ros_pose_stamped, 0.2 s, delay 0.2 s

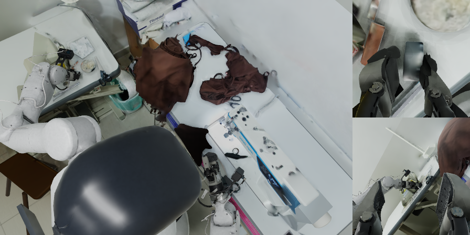R 343 12 172, 30 91 30, 55 9 -83, 61. L 75 752 21, 35 34 -87, 70 -72 0, 20. Camera 128 -78 1167, 20 28 -94, 82 -58 0
right_pose: {position: {x: 0.3432, y: 0.0124, z: 0.1724}, orientation: {x: -0.590, y: -0.058, z: -0.325, w: 0.737}}
right_gripper: {position: 0.0611}
left_pose: {position: {x: 0.0750, y: 0.7515, z: 0.0213}, orientation: {x: -0.897, y: -0.365, z: -0.232, w: 0.095}}
left_gripper: {position: 0.0200}

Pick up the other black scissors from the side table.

right_pose: {position: {x: 0.3431, y: 0.0126, z: 0.1724}, orientation: {x: -0.590, y: -0.058, z: -0.325, w: 0.737}}
right_gripper: {position: 0.0600}
left_pose: {position: {x: 0.0742, y: 0.7503, z: 0.0272}, orientation: {x: -0.897, y: -0.365, z: -0.232, w: 0.095}}
left_gripper: {position: 0.0315}
